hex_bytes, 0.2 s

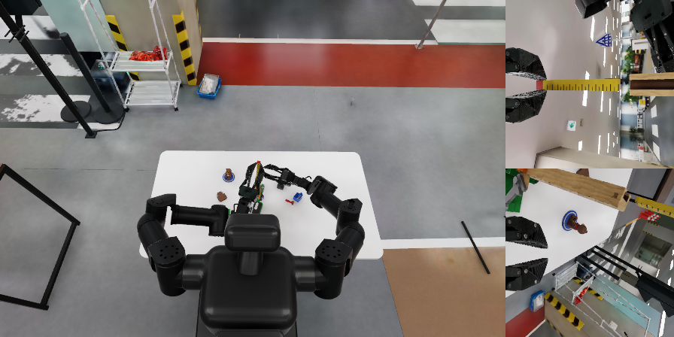R 71 1261 804, -79 32 53, 36 -47 81, 17. L 32 1038 690, 30 -25 92, -95 -1 31, 15. Camera 1384, 1 84 54, 100 -1 0

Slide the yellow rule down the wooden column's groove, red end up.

800800800800800800D4683C8077E8800800800FFF
